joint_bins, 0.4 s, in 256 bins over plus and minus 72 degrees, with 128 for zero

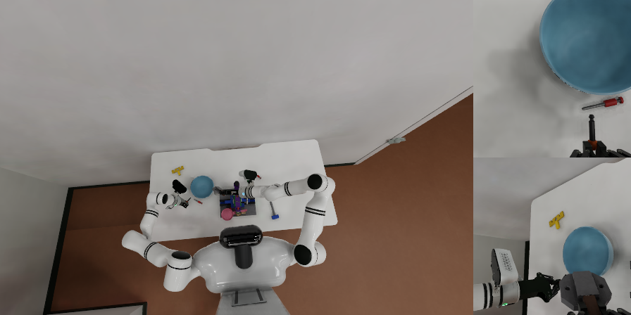R joints 88 68 -2 108 150 8 206, 313 73 258, 18 73 -66, 6 -68 -73, 14. L joints -22 -78 117 74 -72 -68 31, 314 323 63, 7 -16 -98, -71 -70 6, 9. Camera 74 11 1396, 36 -2 -93, -10 -100 -1

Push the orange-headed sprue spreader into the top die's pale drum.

128 128 128 128 128 128 128 0 142 133 122 147 120 129 125 0
